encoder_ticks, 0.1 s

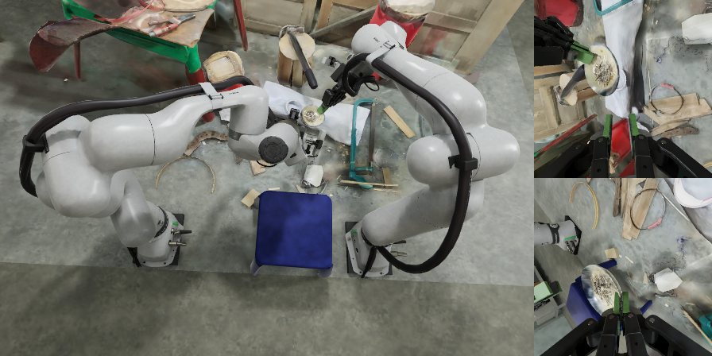R joints 23 -4 -12 -124 38 97 -35, 398 -186 312, -41 55 -73, 42 -59 -69, 5. L joints -59 -11 -7 -132 50 141 7, 306 -81 354, 64 -21 -74, -71 20 -67, 25. Camera -232 3 1274, 35 0 -94, 4 -100 2
2307,2006,1914,635,2477,3150,1645,5,1372,1923,1971,542,2618,3653,2128,25

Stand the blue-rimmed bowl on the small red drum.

2318,2030,1925,662,2500,3169,1662,0,1374,1952,1961,575,2633,3621,2110,25
